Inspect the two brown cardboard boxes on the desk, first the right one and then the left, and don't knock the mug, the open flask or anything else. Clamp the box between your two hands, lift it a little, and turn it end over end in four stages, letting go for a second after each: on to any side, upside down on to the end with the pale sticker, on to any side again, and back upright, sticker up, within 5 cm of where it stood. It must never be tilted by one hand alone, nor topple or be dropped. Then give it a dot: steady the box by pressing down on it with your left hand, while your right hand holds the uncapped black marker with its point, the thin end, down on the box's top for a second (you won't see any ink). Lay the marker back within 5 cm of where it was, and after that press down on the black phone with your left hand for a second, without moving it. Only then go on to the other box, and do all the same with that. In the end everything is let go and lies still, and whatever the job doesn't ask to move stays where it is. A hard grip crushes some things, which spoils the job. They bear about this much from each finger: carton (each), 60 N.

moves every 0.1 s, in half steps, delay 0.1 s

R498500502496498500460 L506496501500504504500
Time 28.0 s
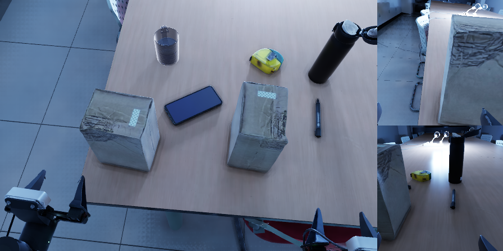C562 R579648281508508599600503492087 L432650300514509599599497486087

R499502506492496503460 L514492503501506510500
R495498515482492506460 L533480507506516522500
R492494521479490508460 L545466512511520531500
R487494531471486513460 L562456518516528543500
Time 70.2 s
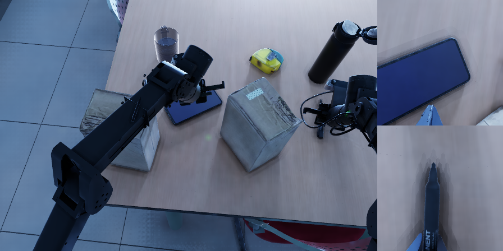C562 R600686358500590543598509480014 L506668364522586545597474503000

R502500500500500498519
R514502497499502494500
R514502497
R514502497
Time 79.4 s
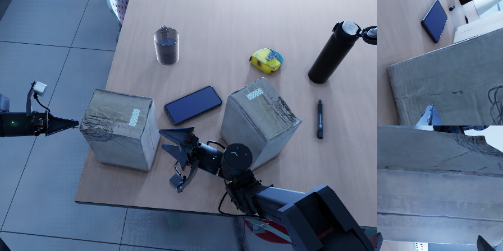C562 R484660326409498541501400498084 L432660336590537525544419460000

R471500509 L554504493
R473500511 L542502496
R477500508498502500500 L532502499
R473498495498496500500 L527498493495500494500
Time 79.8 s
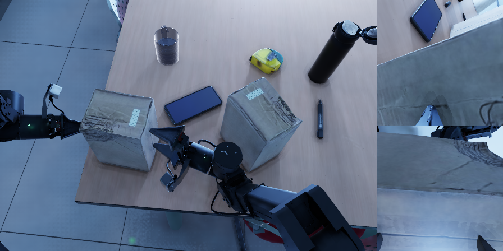C562 R479660326409498541501400498084 L441660335590537524544420460000

R470496483500490500500 L531496489491504491500
R474480480502490500500 L529474489495504488500
R476464480502492502500 L529454491497506486500
R476454482488490503500 L527444493499506486500
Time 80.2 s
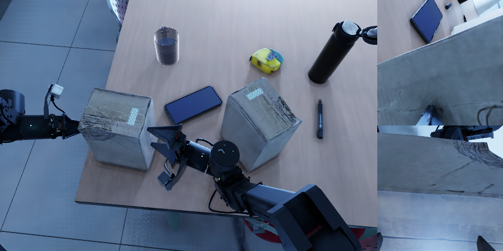C562 R478659327409498541501400498084 L442659335589537526545420460000

R476452484474490504500 L528444495496506484500
R473460489459486508500 L526452498497504486500
R471466491449484513500 L524458502495504486500
R465476491442480520500 L519468508495502488500
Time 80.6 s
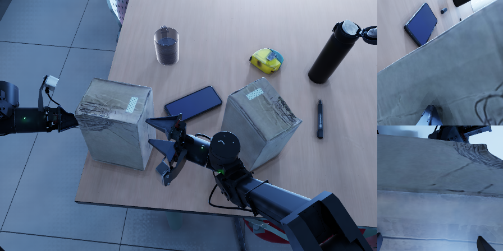C562 R477652328408501540505401515084 L441652336589537526545420460000

R461482488434478524500 L517476510493502489500
R458496486431480531500 L515494513491502489500
R459506488427482533500 L517506512489502491500
R465514487425486533500 L521518506491502491500
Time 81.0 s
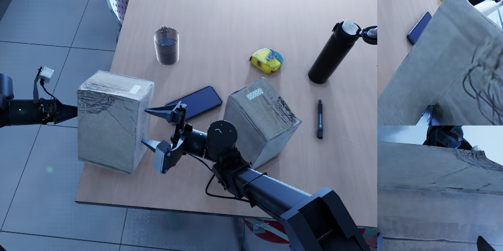C562 R474652330406502535518417553084 L439650340588538528547420461000

R470516485425488531500 L524524504493504489500
R474522482428488529500 L528536499495506488500
R476526484432488529500 L530542497495506488500
R479528486440490526500 L530544495495506488500
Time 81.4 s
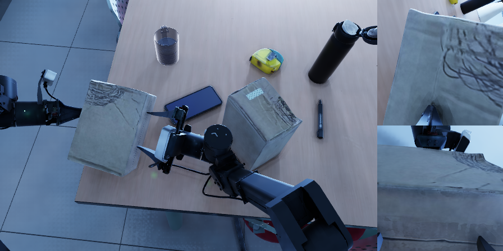C562 R473659331406501533529455584084 L438657342587539529548420463000

R479526488444490523500 L530546495495506488500
R481526488454492521500 L531546493495506488500
R481524490464492518500 L531544491495506488500
R483514490481494512500 L531534491497506488500
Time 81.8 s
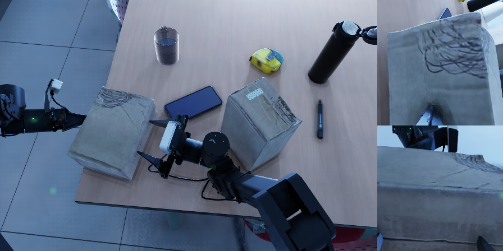C562 R472668331405501532531491595084 L438666343587539529548420464000

R483504490495494509500 L531524491497506488500
R485502491503496506500 L527526491493506493500
R485508493504496502500 L523534490491506495500
R496508496500498500500 L510526497496504500500
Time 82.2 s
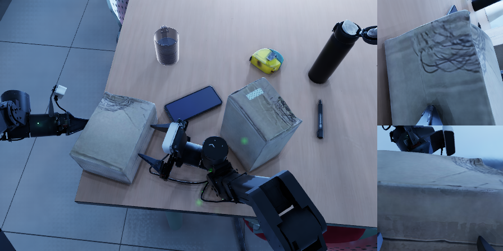C562 R472672331405500531531498595084 L438672343587539530548420464000

R506510501 L494516505501500506500
R522508494498500498500 L479514508501500506500
R537504488 L463512512
R522494478 L467512489
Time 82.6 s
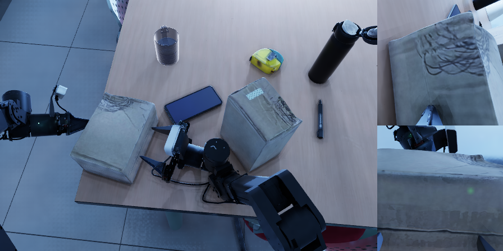C562 R474675329405501530530500595084 L436673345587539529548420463000

R497480470 L479512466
R485482465 L492510457
R483486466 L494506460
R493486487 L496506476
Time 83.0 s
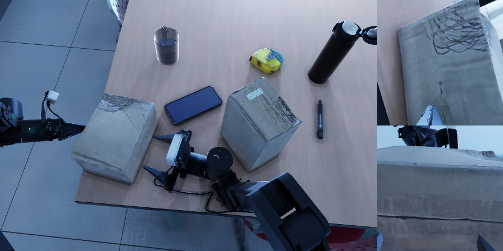C562 R475675323404502529529500596084 L432674339587539529548420464000

R500486500 L497508490
R503488506 L500506496
R503488506 L500506496
R503488506 L500506498
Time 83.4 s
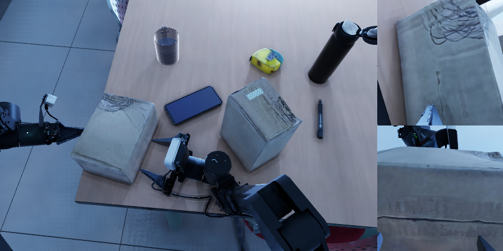C562 R474675321405501530530500595084 L432674338587539529548420463000

R503488506 L500508498
R501490506 L500506498
R500496504 L500506498
hold
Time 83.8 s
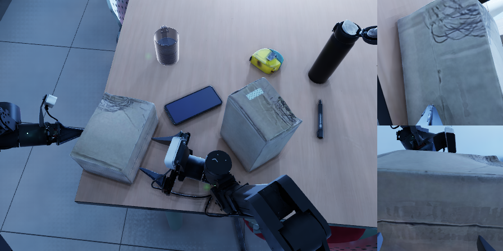C562 R474674322405500531531499595084 L432674337587540529549421464000

hold
hold
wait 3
R491500511498498500500 L504500502
R484498522498494500500 L511502505
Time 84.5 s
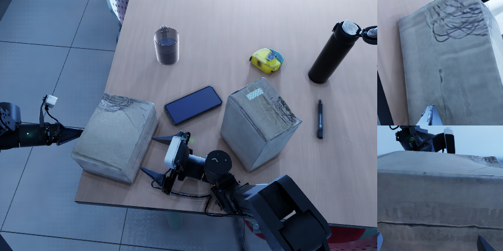C562 R474673322405500531531499595084 L432675337587540529549421464000

R477504516 L518500502
R476516504496496496500 L524498498
R473512491498494498500 L529494489493502495500
R472502483500494500500 L534492483489504489500
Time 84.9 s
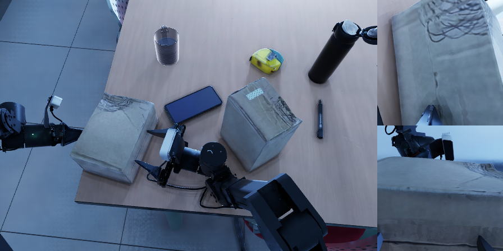C562 R471671326405499530530498595084 L435675337587541529549421464000

R476488480502494502500 L531472487491504487500
R478472480502494502500 L529452491496504484500
R480456480488492505500 L531432491496506484500
R480442480477492508500 L531422491498506482500
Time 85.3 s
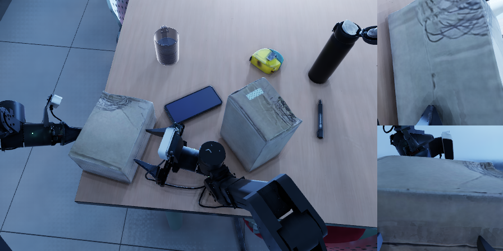C562 R470669326405499530530499595084 L435673337586542529550421465000

R482442480459492514500 L533420491498506482500
R482446480449492517500 L533424491498506482500
R484448479438492520500 L535422493498506482500
R484450477432492521500 L537422492498506482500
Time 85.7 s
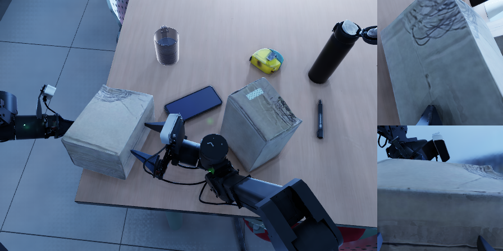C562 R470659327405498531530524592084 L435663337586542528550421465000

R484454477426490521500 L538426494496504482500
R484458479424488523500 L538432496496504482500
R484468479422488526500 L538444498496506482500
R482472482422486526500 L536452499498506482500
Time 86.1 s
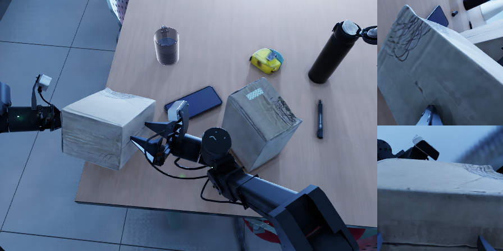C562 R472652328406500533525566571084 L436654338586542529550421465000

R480480482426486525500 L536464497498506482500
R482484484430486527500 L536472499498506482500
R482490484438488526500 L534480499498506482500
R481496486444488523500 L534490501498506484500
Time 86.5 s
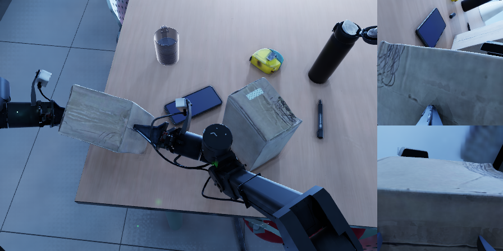C562 R472651329405501533512594532084 L437652339586541529550421465000

R478504484454488521500 L532502499496506484500
R480510484462488518500 L532510497496506484500
R480510484481490512500 L531512493496506484500
R480508484497492508500 L531510493496506484500
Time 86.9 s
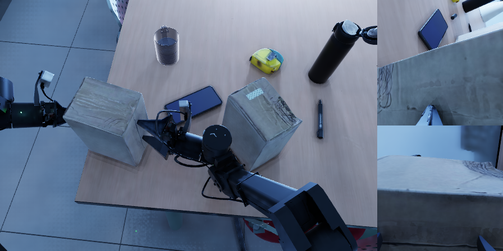C562 R472655330405502532503600502084 L437655340586541529549421464000

R482508484503492506500 L527516493495506488500
R483512486504492504500 L523524492493506491500
R493504491504494504500 L508516499498502496500
R504496496504496504500 L493506507504500502500
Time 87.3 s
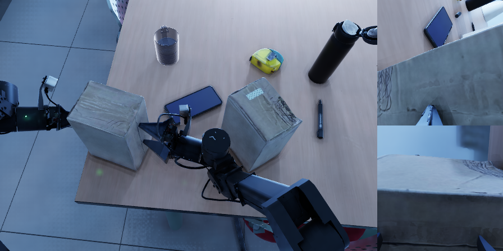C562 R472660330405502531502600498084 L437660341587541529549420465000

R519494490 L479502510
R535494485 L463500514
R525496486537498488500 L473498507
R509494493572500479500 L488500499
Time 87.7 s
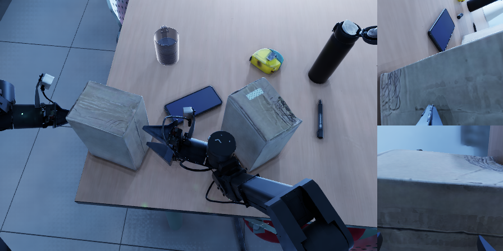C562 R476659328405501530502600502084 L433660342586541529550421464000

R497498492605500468500 L502498498
R495502490621500462500 L502498498
R495500490629502459500
R495500492630502457500 L502498498
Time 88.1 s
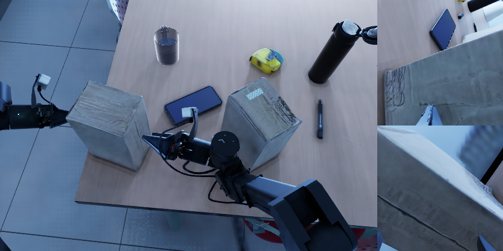C562 R477659328405501531519579558084 L432660342586541529550421464000

R495500494632502457500 L502498498
R497500494632502457500 L502498496
R497502494630502457500 L502498496
R495500494630502457500 L500496496
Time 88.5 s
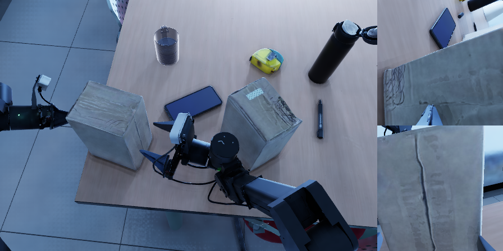C562 R476659327405500531531507595084 L432660341586541529550421465000

R495500494630502457500 L500496498
R498500496630502457500 L502496498
R497502494630504457500 L502496498
R495502494629504459500 L502496498
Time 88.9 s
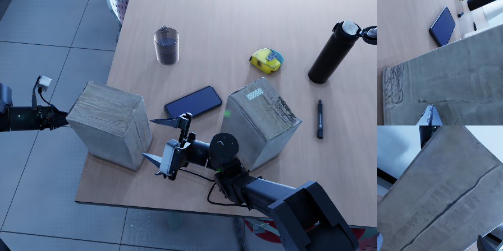C562 R476659326405500532523430567084 L433660341587541528549421465000

R495500494619502462500 L502496498
R495500494607502466500 L500498498
R498502496566500478500
R498502496529500489500
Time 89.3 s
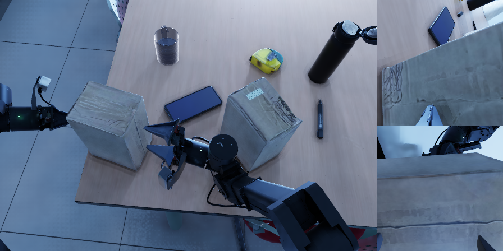C562 R475659326405499532504400506084 L433660341587541529550421464000

R498504496508500497500
R498504496
R498504496
R498504496
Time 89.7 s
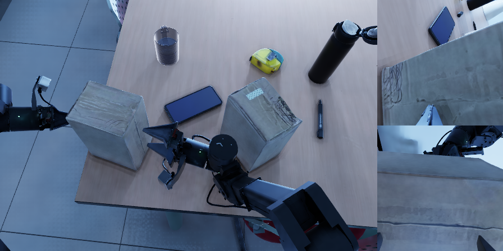C562 R475659326405499532501400498084 L433660341587541529550421464000

R500502496
R500502498
hold
hold
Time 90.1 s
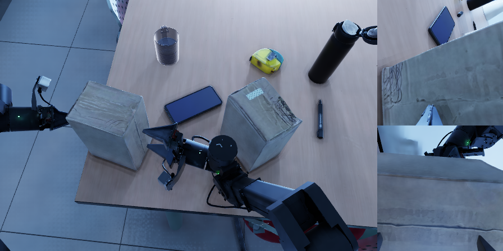C562 R475659325405499532501400498084 L433660341587541528549421464000

hold
R490500503 L508500501
R480502506 L515500505
R475504508 L520500502
R475510508 L524500498
R476504500498498498500 L529496489493502493500
